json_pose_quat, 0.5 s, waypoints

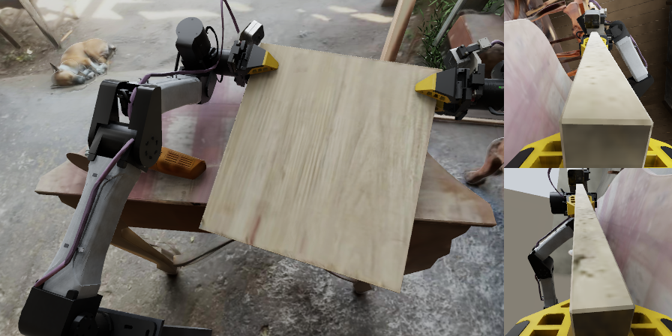R 515 -209 95, 10 99 -10, 24 -12 -96, 19. L 558 88 91, -10 -100 0, -23 3 97, 17. Camera 55 3 568, 46 16 -87, 17 -98 -9
{"right": {"position": [0.515, -0.209, 0.095], "rotation": [0.659, -0.741, -0.057, -0.115], "gripper": 0.019}, "left": {"position": [0.558, 0.088, 0.091], "rotation": [0.707, 0.696, -0.116, 0.046], "gripper": 0.017}}

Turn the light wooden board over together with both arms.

{"right": {"position": [0.519, -0.214, 0.067], "rotation": [0.676, -0.729, -0.024, -0.099], "gripper": 0.005}, "left": {"position": [0.572, 0.081, 0.071], "rotation": [0.714, 0.695, -0.067, 0.055], "gripper": 0.002}}
